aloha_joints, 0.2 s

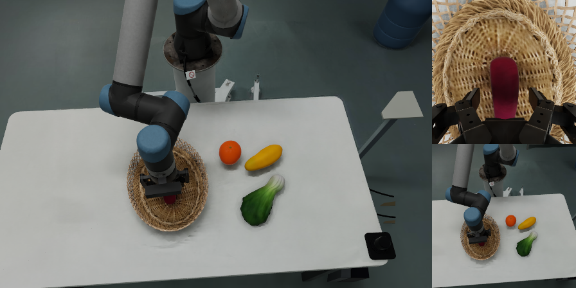R joints -213 -61 102 -131 -90 -26, 576 -219 42, 0 0 -100, -13 -99 0, 67. Camera 957 -180 985, -45 13 -88, 27 96 0
[-3.722, -1.069, 1.780, -2.283, -1.574, -0.450, 0.79]

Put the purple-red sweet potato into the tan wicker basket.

[-3.722, -1.092, 1.769, -2.248, -1.574, -0.450, 1.00]
